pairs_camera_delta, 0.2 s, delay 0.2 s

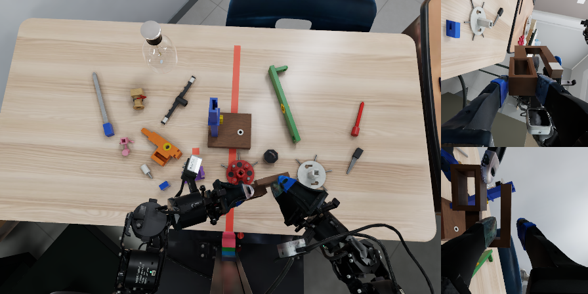R 110 69 545, -71 -69 11, 27 -41 -87, 23. L 53 92 562, 91 -19 37, 28 -40 -87, 28. Camera 762, 0 -22 -98

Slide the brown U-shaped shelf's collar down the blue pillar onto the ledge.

R: position x=+0 y=+0 z=-1 rotation rx=+0.0 ry=-0.1 rz=+0.0 grip=-7 | L: position x=+0 y=+2 z=-1 rotation rx=-0.4 ry=+0.5 rz=+0.3 grip=-28
